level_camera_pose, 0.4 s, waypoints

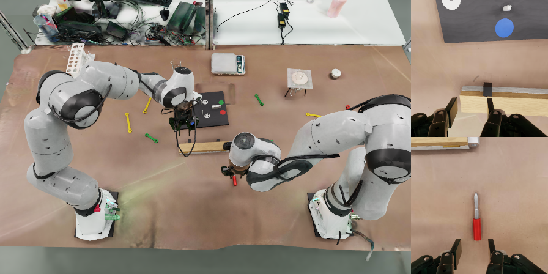R 133 1200 414, 0 100 0, 100 0 6, 41. L -106 1198 630, -3 95 -31, 100 5 6, 44. Camera 1286, 0 89 45, 100 0 0
R533800353500600500600500506041 L473800408497595469600505506044

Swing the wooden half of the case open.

R533800353500600500600500506040 L478804409504577436600500506044
